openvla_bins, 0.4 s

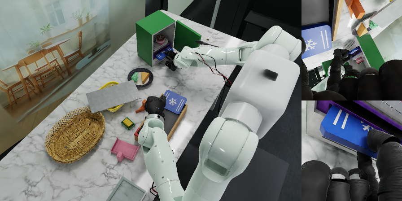R 92 -282 1429, -43 -76 49, 2 -55 -83, 8, tips 12 -132 194, 5 -151 184, -9 -130 105, 7 -131 92, 23 -123 99. L 35 34 1142, 11 17 98, -12 -98 18, 57, tips -43 109 208, -43 184 193, -21 130 100, -12 126 86, 11 123 92. Camera 1079, 0 -57 -82

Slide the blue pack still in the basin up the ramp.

127 127 129 128 128 128 0 128 128 128 128 128 128 128 128 128 128 128 128 128 128 128 128 128 128 128 128 128 160 128 128 128 128 128 128 128 128 128 128 128 128 128 128 128
